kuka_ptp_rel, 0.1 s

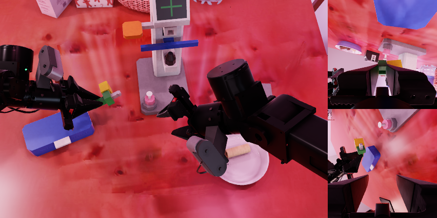R joints 36 86 59 -19 -24 -105, 277 -6 155, 24 71 -66, -36 -57 -74, 51. L joints -2 99 59 -26 55 48, 350 156 107, 21 -83 -52, 92 35 -19, 14. Camera 0 0 711, 48 1 -88, 2 -100 0

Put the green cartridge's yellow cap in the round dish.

R: PTP_REL {A1 -0.12, A2 2.74, A3 3.12, A4 -0.26, A5 -2.37, A6 -0.72}
R: GRIP(51.5)
L: PTP_REL {A1 -1.09, A2 -2.77, A3 -3.07, A4 3.02, A5 1.23, A6 -4.21}
L: GRIP(0.0)
